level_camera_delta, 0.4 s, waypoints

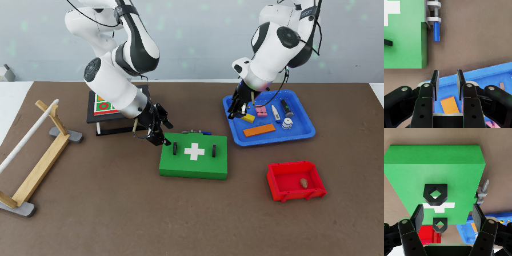R -72 730 512, 53 85 -3, 7 0 100, 69. L 151 720 605, -31 95 2, 7 0 100, 27. Camera 847, 1 80 60, 100 -1 0

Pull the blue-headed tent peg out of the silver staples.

R499552504500500500501 L443532504467493469499
